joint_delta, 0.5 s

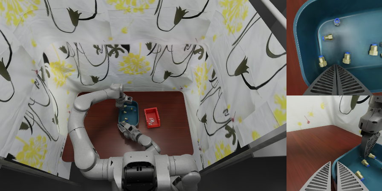R joints -93 -11 -37 -135 -19 -45 18, 402 145 62, 63 62 -46, 73 -68 9, 12. L joints -26 27 121 -82 -32 36 -53, 569 132 18, 6 -1 -100, -99 16 -6, 0. Camera -135 -3 1289, 55 -4 -83, -5 -100 1

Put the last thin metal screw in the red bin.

R500500500500500500500496 L498508496458494530518500
